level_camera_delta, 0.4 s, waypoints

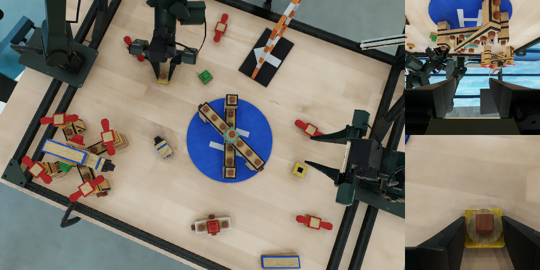R -124 746 293, -12 71 -70, -98 0 18, 30. L 230 567 52, -84 48 24, -28 0 -96, 49. Camera 766, -1 99 15, 100 1 0

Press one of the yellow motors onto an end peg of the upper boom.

R578386464529463501489 L500500500500500500501
